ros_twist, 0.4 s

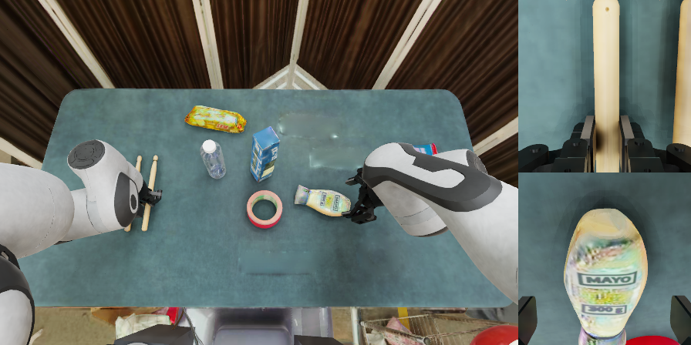R 462 -266 90, 7 43 -90, -99 16 0, 85. L 433 302 22, 0 0 -100, -6 100 0, 14. Camera 220 -35 847, 37 2 -93, 7 -100 1

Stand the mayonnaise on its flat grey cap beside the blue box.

right_twist: {linear: {x: -0.001, y: 0.001, z: 0.000}, angular: {x: -0.01, y: 0.01, z: 0.01}}
right_gripper: {position: 0.085}
left_twist: {linear: {x: -0.002, y: 0.002, z: 0.003}, angular: {x: -0.01, y: 0.00, z: 0.00}}
left_gripper: {position: 0.000}
